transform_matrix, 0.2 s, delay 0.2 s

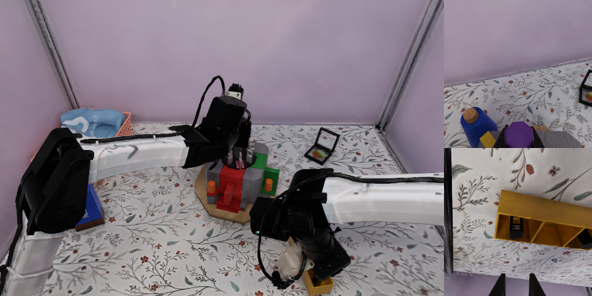R 143 -194 100, 16 -37 -92, 91 41 0, 21. L 468 -14 219, 91 -25 -33, -27 -96 0, 21. Camera -171 12 679, 76 2 -65, 2 -100 0
right matrix: -0.375 0.913 0.161 0.143 0.835 0.408 -0.370 -0.194 -0.403 -0.004 -0.915 0.100; gripper: 0.021
left matrix: 0.321 -0.268 0.909 0.468 -0.088 -0.964 -0.253 -0.014 0.943 0.001 -0.333 0.219; gripper: 0.021

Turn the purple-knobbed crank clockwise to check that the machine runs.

right matrix: -0.375 0.913 0.161 0.143 0.835 0.408 -0.369 -0.194 -0.402 -0.003 -0.915 0.100
left matrix: 0.327 -0.292 0.899 0.455 -0.098 -0.957 -0.275 -0.041 0.940 0.001 -0.341 0.218; gripper: 0.009
